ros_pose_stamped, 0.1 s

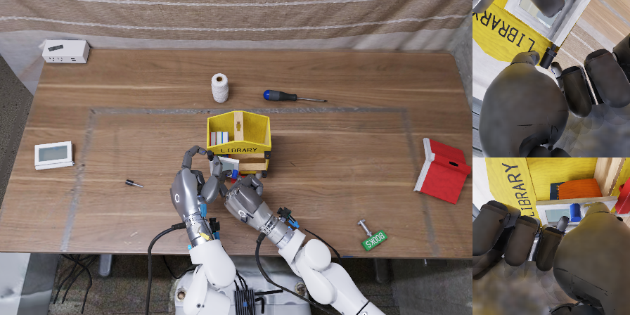R 481 26 136, 93 13 -34, -17 -68 -71, 25, tips -35 -148 232, -31 -177 231, -14 -149 134, 6 -152 126, 27 -156 120. L 501 86 216, 84 -48 -25, 49 87 -2, 23, tips -40 150 231, -40 179 230, -9 137 133, 10 139 129, 36 142 125. Camera 108 25 1037, 43 -1 -90, -1 -100 0
right_pose: {position: {x: 0.4813, y: 0.0262, z: 0.1361}, orientation: {x: -0.765, y: 0.290, z: -0.506, w: 0.274}}
right_gripper: {position: 0.0249}
right_thumb: {thumb_x: -0.0349, thumb_y: -0.1477, thumb_z: 0.2321}
right_index: {index_x: -0.0307, index_y: -0.1771, index_z: 0.2315}
right_middle: {middle_x: -0.0143, middle_y: -0.1490, middle_z: 0.1345}
right_ring: {ring_x: 0.0060, ring_y: -0.1516, ring_z: 0.1255}
right_little: {little_x: 0.0267, little_y: -0.1556, little_z: 0.1202}
left_pose: {position: {x: 0.5009, y: 0.0860, z: 0.2161}, orientation: {x: 0.194, y: 0.767, z: -0.161, w: 0.590}}
left_gripper: {position: 0.0233}
left_thumb: {thumb_x: -0.0402, thumb_y: 0.1497, thumb_z: 0.2309}
left_index: {index_x: -0.0397, index_y: 0.1791, index_z: 0.2300}
left_middle: {middle_x: -0.0091, middle_y: 0.1374, middle_z: 0.1326}
left_ring: {ring_x: 0.0102, ring_y: 0.1394, ring_z: 0.1290}
left_little: {little_x: 0.0361, little_y: 0.1420, little_z: 0.1255}

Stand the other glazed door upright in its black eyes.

right_pose: {position: {x: 0.4814, y: 0.0261, z: 0.1362}, orientation: {x: -0.765, y: 0.290, z: -0.506, w: 0.274}}
right_gripper: {position: 0.0318}
right_thumb: {thumb_x: -0.0353, thumb_y: -0.1468, thumb_z: 0.2324}
right_index: {index_x: -0.0312, index_y: -0.1783, index_z: 0.2320}
left_pose: {position: {x: 0.4922, y: 0.0933, z: 0.2188}, orientation: {x: 0.200, y: 0.764, z: -0.160, w: 0.592}}
left_gripper: {position: 0.0654}
left_thumb: {thumb_x: -0.0452, thumb_y: 0.1405, thumb_z: 0.2339}
left_index: {index_x: -0.0449, index_y: 0.1915, index_z: 0.2336}
left_middle: {middle_x: -0.0091, middle_y: 0.1375, middle_z: 0.1325}
left_little: {little_x: 0.0361, little_y: 0.1421, little_z: 0.1254}
